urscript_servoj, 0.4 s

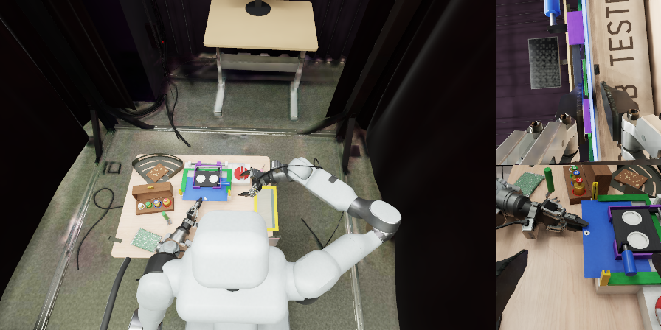R joints 16 34 -63 99 58 -12 -45, 438 6 255, 1 83 -56, 100 -2 0, 99. L joints -94 73 150 -86 85 -23 -31, 443 209 59, 93 -37 0, 0 0 -100, 15. Camera -104 -27 1366, 51 0 -86, 3 -100 2
servoj([0.2722, 0.5977, -1.0913, 1.7363, 1.0085, -0.2145, -0.7770]) # right
rq_move(3) # right
servoj([-1.6465, 1.2657, 2.6123, -1.4949, 1.4889, -0.3948, -0.5464]) # left
rq_move(217) # left

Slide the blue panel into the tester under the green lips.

rq_move(2) # right
servoj([-1.5244, 1.2978, 2.5859, -1.6631, 1.4591, -0.3447, -0.3639]) # left
rq_move(255) # left
